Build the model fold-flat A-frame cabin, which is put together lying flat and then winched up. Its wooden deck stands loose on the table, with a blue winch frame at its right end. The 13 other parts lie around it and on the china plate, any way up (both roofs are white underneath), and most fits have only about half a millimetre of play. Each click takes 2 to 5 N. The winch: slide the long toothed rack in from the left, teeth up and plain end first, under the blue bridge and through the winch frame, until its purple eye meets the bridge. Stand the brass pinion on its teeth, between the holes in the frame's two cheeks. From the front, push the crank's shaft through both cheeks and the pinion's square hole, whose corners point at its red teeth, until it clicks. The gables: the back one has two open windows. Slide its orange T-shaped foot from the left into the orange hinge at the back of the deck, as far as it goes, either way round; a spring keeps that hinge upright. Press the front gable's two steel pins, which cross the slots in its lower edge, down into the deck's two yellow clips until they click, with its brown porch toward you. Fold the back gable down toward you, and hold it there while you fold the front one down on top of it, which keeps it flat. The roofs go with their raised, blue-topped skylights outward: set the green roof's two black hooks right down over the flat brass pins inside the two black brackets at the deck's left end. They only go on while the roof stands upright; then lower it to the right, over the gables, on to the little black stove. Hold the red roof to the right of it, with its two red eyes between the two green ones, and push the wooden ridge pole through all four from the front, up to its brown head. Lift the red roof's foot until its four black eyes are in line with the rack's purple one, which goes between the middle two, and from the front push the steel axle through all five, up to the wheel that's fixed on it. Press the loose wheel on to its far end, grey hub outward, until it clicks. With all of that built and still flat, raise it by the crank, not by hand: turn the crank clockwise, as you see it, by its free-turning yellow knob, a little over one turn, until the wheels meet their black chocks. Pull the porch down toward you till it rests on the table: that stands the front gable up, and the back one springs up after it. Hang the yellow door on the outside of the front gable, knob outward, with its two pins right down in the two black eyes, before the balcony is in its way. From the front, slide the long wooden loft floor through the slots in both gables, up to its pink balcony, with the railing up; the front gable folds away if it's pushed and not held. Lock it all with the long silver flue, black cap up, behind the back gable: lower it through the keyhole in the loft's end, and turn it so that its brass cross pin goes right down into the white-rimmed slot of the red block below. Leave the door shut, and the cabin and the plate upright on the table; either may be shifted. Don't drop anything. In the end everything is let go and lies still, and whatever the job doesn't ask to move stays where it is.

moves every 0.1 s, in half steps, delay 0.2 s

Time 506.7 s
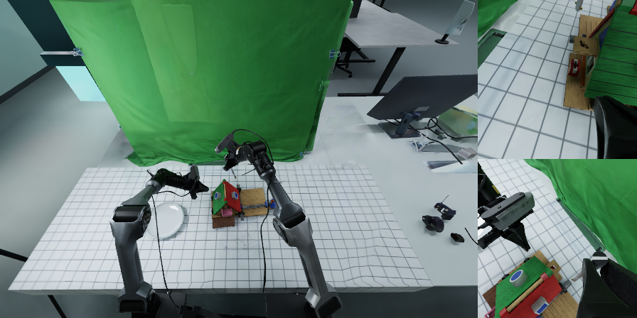C549 R484660394451573548557485581014 L459705382576564513524491403000

R481470479506504528490
R491472482509502518490
R496476487511500510490
R498484490511500506490
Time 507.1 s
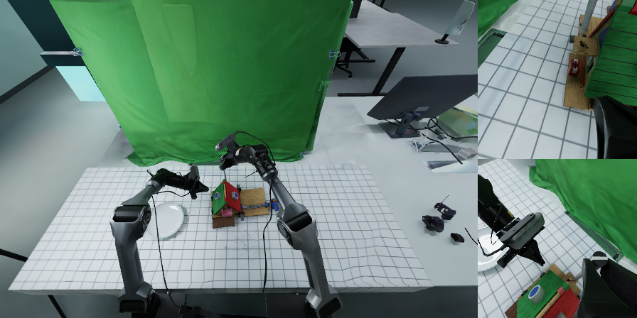C549 R481660392442567547562500578014 L459705382576564513524491403000

R500488491510500503490
R497486492510498503490
R497484496510498503490
R496484498510498503490
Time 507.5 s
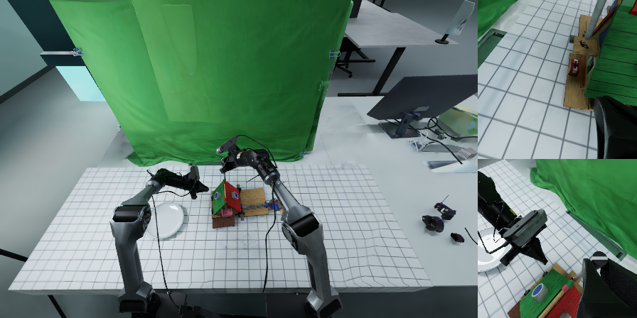C549 R481662390441566547563501578014 L459705382576564513524491403000

R497486501508500502490
R497488501508500502490
R497484501508498502490
R497484501508498502490
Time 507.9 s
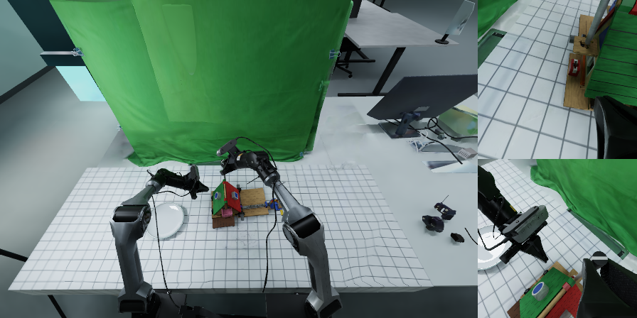C549 R481664389441566547562501578014 L459705382576564513524491403000

R497484501508498502490
R497484501508500502490
R496484503508500502490
R496484503506500501490
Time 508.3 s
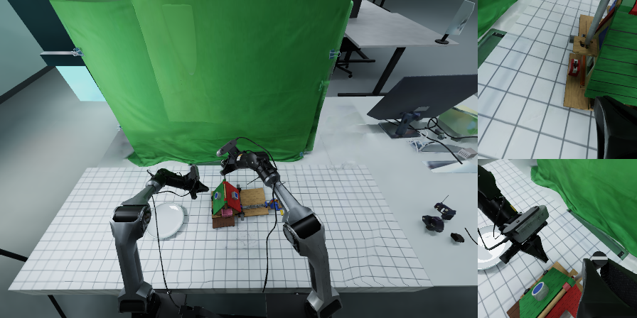C549 R481664389441566547562500578014 L459705382576564513524491403000

R497484501
R499484502
R501486503
R501486503
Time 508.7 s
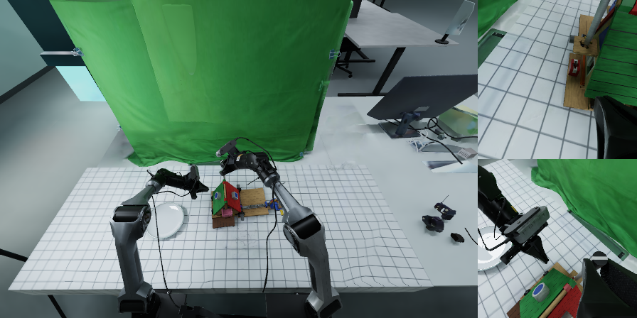C549 R480664389441565547562500578014 L459705382576564513524491403000

R501488503
R501492503
hold
hold
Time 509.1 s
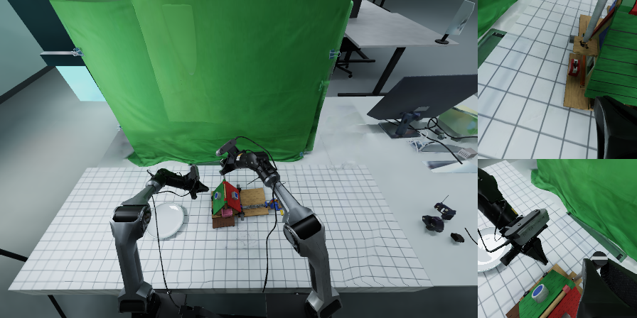C549 R480662389440564548562499578014 L459705382576564513524491403000

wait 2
R501504498
R499508497
R499510497
R497512496
R497512496
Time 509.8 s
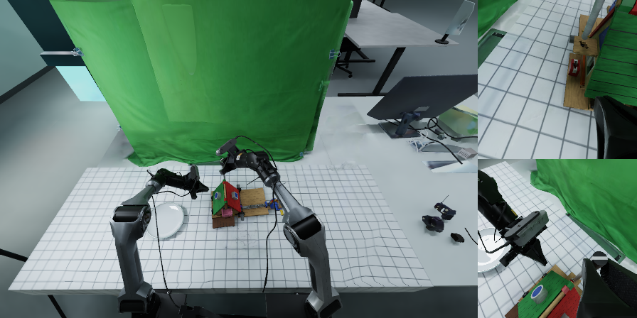C549 R480662389440564549562498578014 L459705382576564513524491403000

R497512496
R499510497
R499508497
R499506497
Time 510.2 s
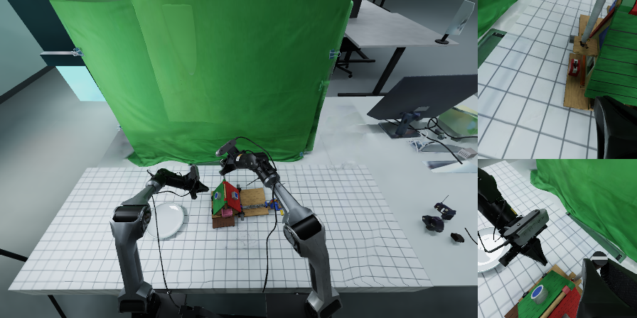C549 R480663389441564549562498578014 L459705382576564513524491403000

R499504497
R499504497
R499504497
R499504497
hold
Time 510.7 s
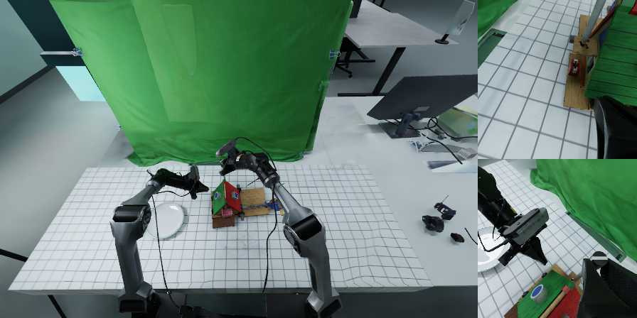C549 R480663389441564549562498578014 L459705382576564513524491403000

hold
hold
hold
hold
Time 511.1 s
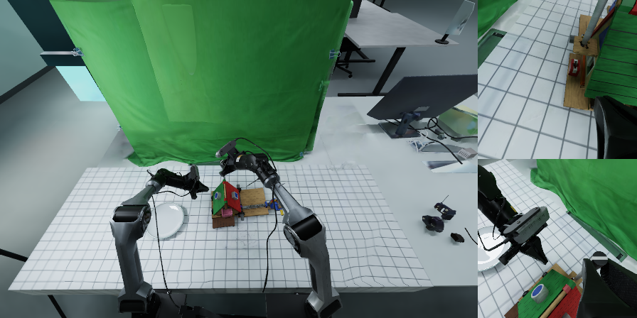C549 R480664389441564549562498578014 L459705382576564513524491403000

R499502502
hold
R499502502
R497502501
R497504501
R497504501
R499506502
R499508502
R500508500
R500508500
R500508500
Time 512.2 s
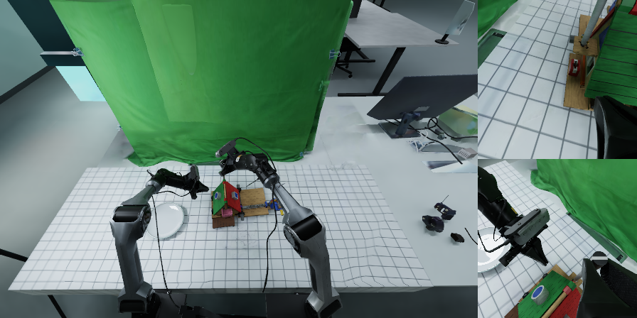C549 R480663389440563549562498578014 L459705382576564513524491403000

R500506500
R500506500
R500506500
R500504500
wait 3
R500504500
R500506500
R500506500
R500506500
R500504500
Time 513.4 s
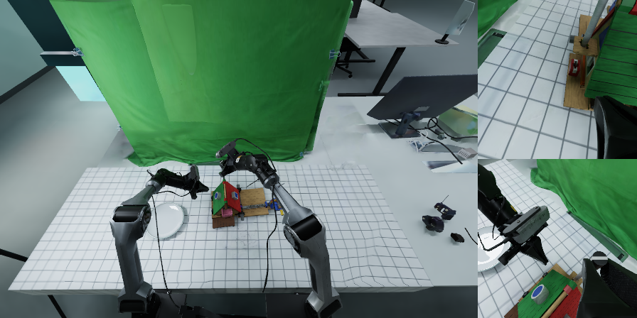C549 R480665389441564549562498578014 L459705382576564513524491403000

R500504500
R500502500
R502502501
hold
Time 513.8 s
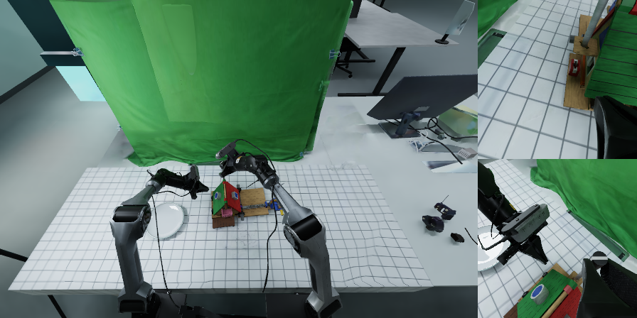C549 R480666389441564549562498578014 L459705382576564513524491403000

hold
hold
hold
R500502500
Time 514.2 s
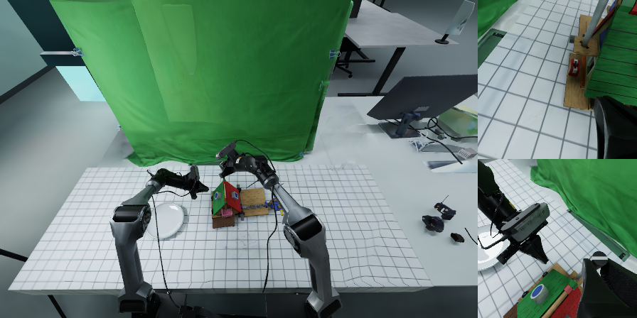C549 R480667389441564549562498578014 L459705382576564513524491403000

R500506500
R502512501
R503514504
R503516504
R504518502501500503490
R504520502
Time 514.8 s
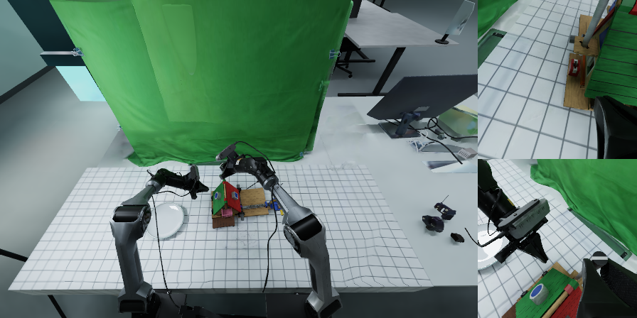C549 R480669389440564548562498579014 L459705382576564513524491403000

R504516502
R504510505
R504508505
R505510503499500502490
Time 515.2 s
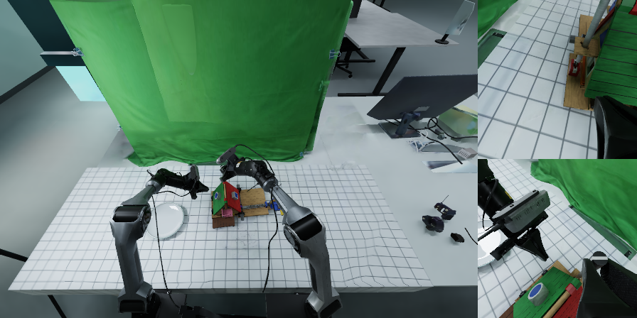C549 R480674389440564548561499579014 L459705382576564513524491403000

R505512503
R505508503
R504504502
R504502502
